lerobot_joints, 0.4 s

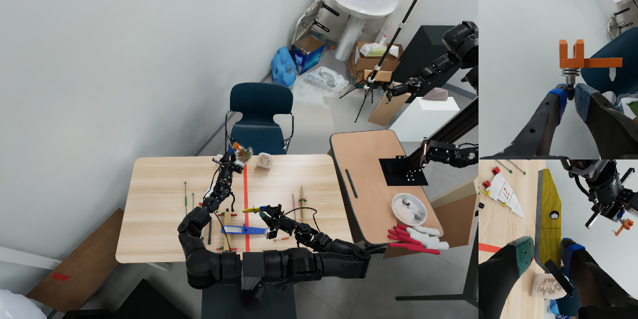R joints 5 78 -46 126 -16 -9 8, 243 -68 278, 58 78 -25, 45 -4 89, 23. L joints -50 -20 57 67 -4 23 9, 519 51 336, 96 -23 13, -9 -75 -66, 7. Camera -97 46 1329, 49 -3 -87, -4 -100 1
{"right_j1.pos": 5.2, "right_j2.pos": 78.4, "right_j3.pos": -46.4, "right_j4.pos": 125.5, "right_j5.pos": -15.9, "right_j6.pos": -9.1, "right_j7.pos": 7.7, "right_grip.pos": 25, "left_j1.pos": -49.7, "left_j2.pos": -19.9, "left_j3.pos": 57.4, "left_j4.pos": 66.8, "left_j5.pos": -3.7, "left_j6.pos": 23.4, "left_j7.pos": 8.7, "left_grip.pos": 8}

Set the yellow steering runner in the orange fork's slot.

{"right_j1.pos": 5.2, "right_j2.pos": 78.4, "right_j3.pos": -46.4, "right_j4.pos": 125.5, "right_j5.pos": -15.9, "right_j6.pos": -9.1, "right_j7.pos": 7.7, "right_grip.pos": 0, "left_j1.pos": -52.2, "left_j2.pos": -22.1, "left_j3.pos": 58.0, "left_j4.pos": 69.1, "left_j5.pos": 4.6, "left_j6.pos": 24.1, "left_j7.pos": -0.3, "left_grip.pos": 0}
